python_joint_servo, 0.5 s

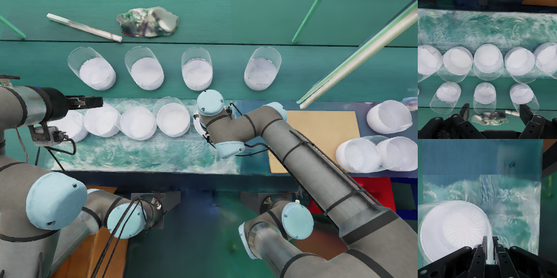R joints 115 -89 118 -119 -90 -65, 350 3 145, 0 0 -100, -100 0 0, 12. L joints 73 -127 112 -102 -82 -15, 368 368 429, 48 0 -88, 0 100 0, 88. Camera 140 8 910, 23 0 -97, 0 -100 0
right.servo_j([2.005, -1.559, 2.065, -2.076, -1.574, -1.129])
right.gripper.move(0.012)
left.servo_j([1.268, -2.216, 1.958, -1.787, -1.429, -0.268])
left.gripper.move(0.088)

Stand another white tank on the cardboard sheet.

right.servo_j([1.901, -1.606, 2.098, -2.067, -1.575, -1.156])
right.gripper.move(0.000)
